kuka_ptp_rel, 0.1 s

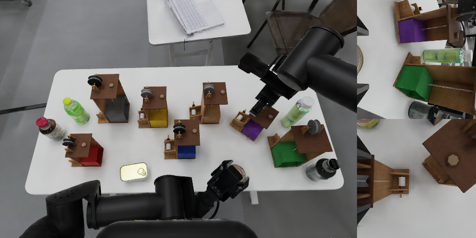R joints -95 -42 108 -81 -67 64 27, 522 -272 186, 6 9 -99, 77 -64 -1, 62. L joints -33 17 -89 -98 48 17 36, 322 -201 85, 56 -68 -47, -77 -64 0, 67. Camera 147 -11 875, 43 2 -90, 0 -100 -2

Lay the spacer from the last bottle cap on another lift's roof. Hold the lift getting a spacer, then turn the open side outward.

R: PTP_REL {A1 -0.70, A2 1.09, A3 2.52, A4 1.55, A5 4.02, A6 -4.16, A7 4.84}
R: GRIP(21.4)
L: GRIP(67.6)
